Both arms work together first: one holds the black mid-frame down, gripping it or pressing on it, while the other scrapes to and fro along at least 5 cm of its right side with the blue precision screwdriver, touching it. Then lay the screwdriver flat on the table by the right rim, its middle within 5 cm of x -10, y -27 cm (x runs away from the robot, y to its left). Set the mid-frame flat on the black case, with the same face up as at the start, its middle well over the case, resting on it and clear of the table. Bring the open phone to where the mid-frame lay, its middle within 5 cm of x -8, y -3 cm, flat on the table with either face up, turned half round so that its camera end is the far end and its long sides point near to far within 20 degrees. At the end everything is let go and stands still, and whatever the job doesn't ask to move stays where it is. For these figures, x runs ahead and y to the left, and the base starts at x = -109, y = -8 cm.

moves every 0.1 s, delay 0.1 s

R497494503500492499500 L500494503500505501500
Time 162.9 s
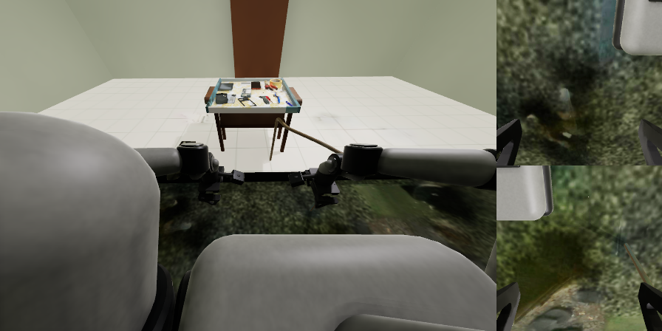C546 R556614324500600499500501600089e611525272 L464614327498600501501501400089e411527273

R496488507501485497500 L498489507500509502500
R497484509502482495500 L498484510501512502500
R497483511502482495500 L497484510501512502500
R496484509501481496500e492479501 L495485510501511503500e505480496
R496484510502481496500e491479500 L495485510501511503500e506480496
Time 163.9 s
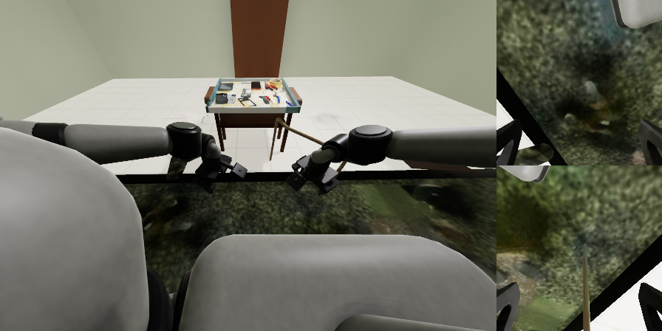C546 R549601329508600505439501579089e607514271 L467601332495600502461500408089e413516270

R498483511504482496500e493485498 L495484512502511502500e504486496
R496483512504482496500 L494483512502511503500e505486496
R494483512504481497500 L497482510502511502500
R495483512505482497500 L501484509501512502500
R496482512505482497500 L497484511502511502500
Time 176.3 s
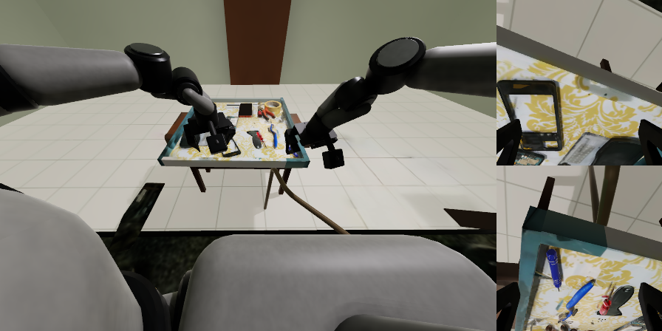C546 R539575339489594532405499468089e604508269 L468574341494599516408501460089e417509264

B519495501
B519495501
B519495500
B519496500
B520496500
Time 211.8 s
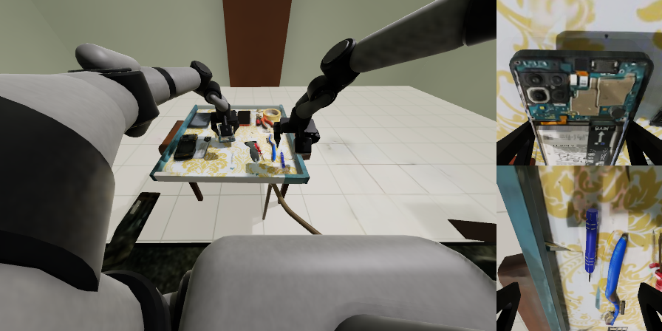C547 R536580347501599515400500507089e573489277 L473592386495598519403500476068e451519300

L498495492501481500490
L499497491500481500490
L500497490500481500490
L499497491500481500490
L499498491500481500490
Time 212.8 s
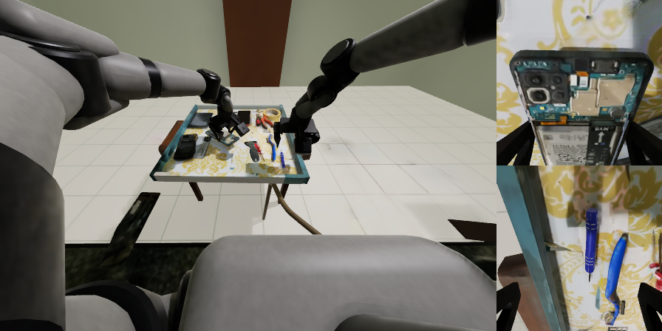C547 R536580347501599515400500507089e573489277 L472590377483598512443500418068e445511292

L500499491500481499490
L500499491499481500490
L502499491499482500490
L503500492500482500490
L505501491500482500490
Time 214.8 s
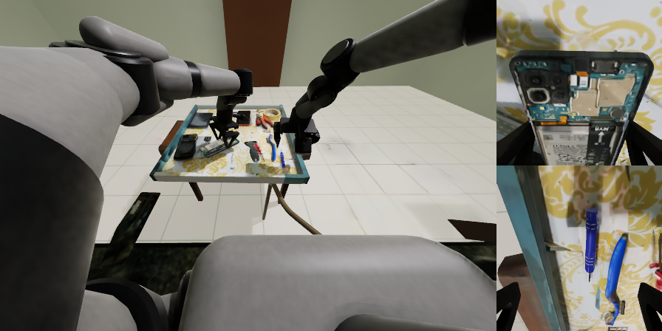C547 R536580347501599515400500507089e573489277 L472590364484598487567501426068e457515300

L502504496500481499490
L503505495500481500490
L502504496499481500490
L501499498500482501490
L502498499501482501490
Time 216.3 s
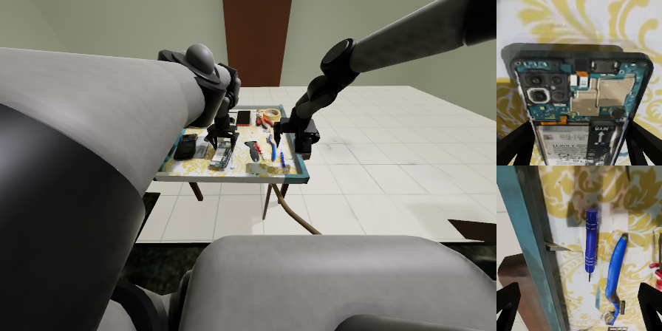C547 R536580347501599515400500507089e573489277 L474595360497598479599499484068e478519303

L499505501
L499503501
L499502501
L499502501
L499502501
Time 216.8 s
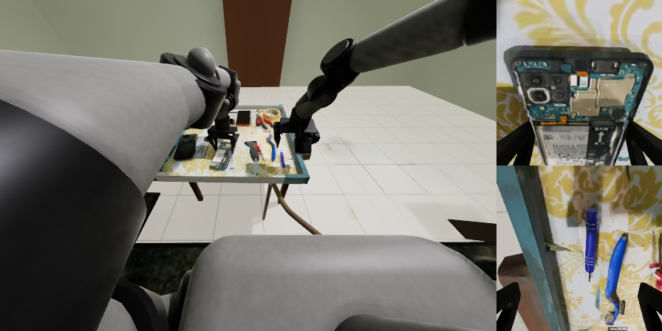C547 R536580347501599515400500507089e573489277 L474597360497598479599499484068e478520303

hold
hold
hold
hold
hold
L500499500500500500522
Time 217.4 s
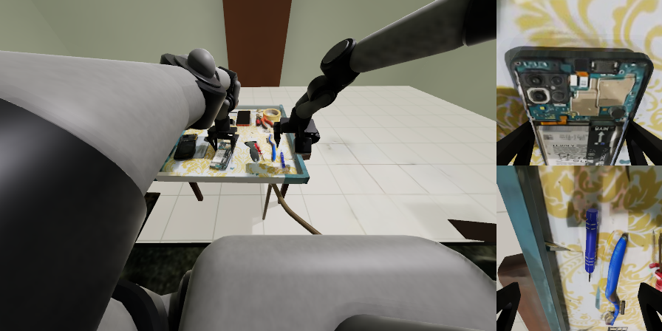C547 R536580347501599515400500507089e573489277 L473597360497598479599499484068e478520303

L500498500500500500522
L500497500500500500521
L500496500
L499485500
L498472500
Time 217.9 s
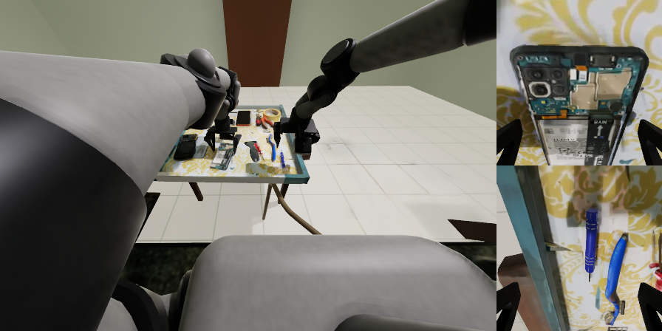C547 R536580347501599515400500507089e573488277 L474597360497598479599499483088e478519303

L490463502
L482461504
R499498500 L487474502e510483499
L496485500e509492499
R498500500 L506495499
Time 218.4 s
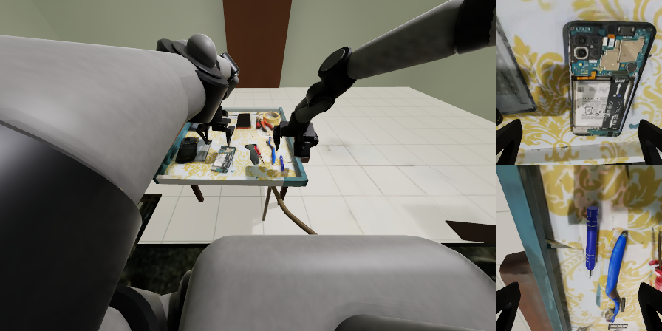C547 R535581346501599515400500507089e572488276 L466586360497598480599500484088e478514300

R498503500 L504498499
R499503500 L501499498
R500503500 L500498498e496496500
L499498499
hold
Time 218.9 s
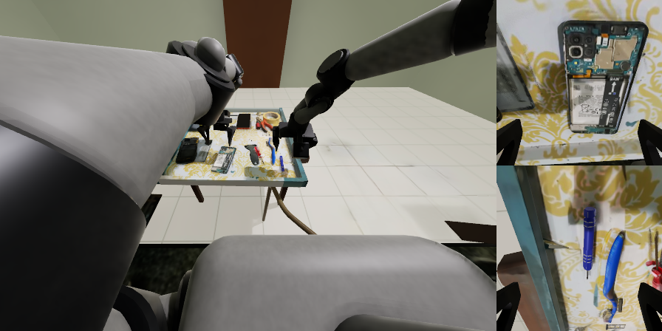C547 R534582345501599515400500507089e572488276 L467586360497598480599500483088e480515300

hold
Le496497500
Le496497500
Le496497500
Le496497500
Le496497500
Le495497500
Le495497500
Le495497500
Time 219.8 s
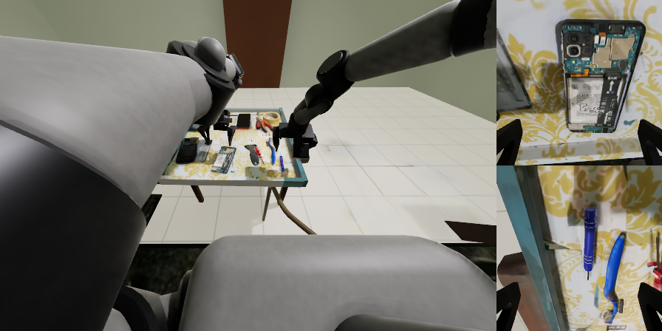C547 R534582345501599515400500507089e572488277 L468586360497598479599499484088e480515300

Le495496500
Le495497500
Le495497500
Le495496500
Le495496500
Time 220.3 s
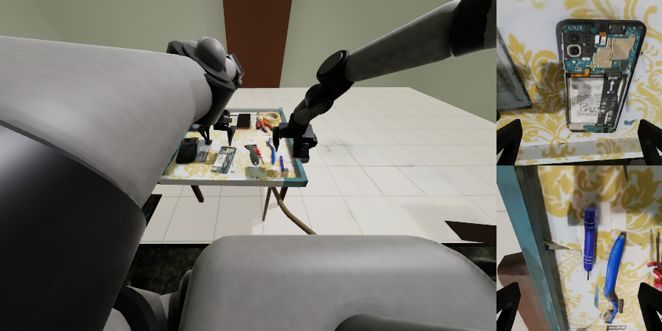C547 R534582345501599515400500507089e572488277 L468586360497598479599499484088e480515300

done
